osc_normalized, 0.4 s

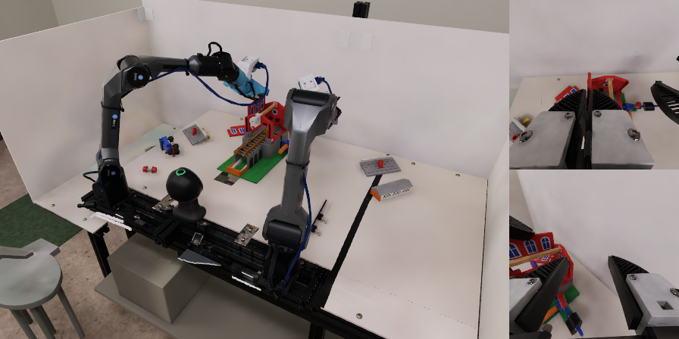R 527 -93 336, 75 62 -25, 66 -71 25, 70. L 486 64 331, 75 -3 -66, -4 -100 0, 5. Camera -543 -509 840, 71 40 -57, 49 -87 0

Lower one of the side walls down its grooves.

[0.000, 0.000, 0.000, 0.000, 0.000, 0.000, -0.48, 0.005, 0.004, -0.144, 0.000, 0.000, 0.000, 1.00]
